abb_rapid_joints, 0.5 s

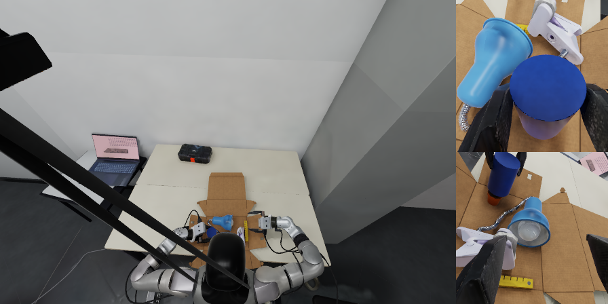R joints -64 -84 80 5 53 -44 47, 273 -109 171, 14 92 -37, 89 5 45, 68. L joints -7 69 -14 -27 -41 14 -43, 225 84 103, 23 -86 -46, -97 -25 -2, 50. Camera -79 -15 1034, 69 4 -72, 5 -100 0
T_ROB_R: MoveAbsJ [-64.1,-84.1,79.7,5.5,52.8,-44.3,47.0], vmax, fine, tool0;
T_ROB_R: g_MoveTo 67.7;
T_ROB_L: MoveAbsJ [-6.9,68.6,-13.8,-26.6,-41.4,13.6,-43.0], vmax, fine, tool0;
T_ROB_L: g_MoveTo 49.6;

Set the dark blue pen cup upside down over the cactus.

T_ROB_R: g_MoveTo 68.0;
T_ROB_L: MoveAbsJ [-7.2,63.3,-19.4,-20.5,-34.3,8.3,-44.5], vmax, fine, tool0;
T_ROB_L: g_MoveTo 8.5;
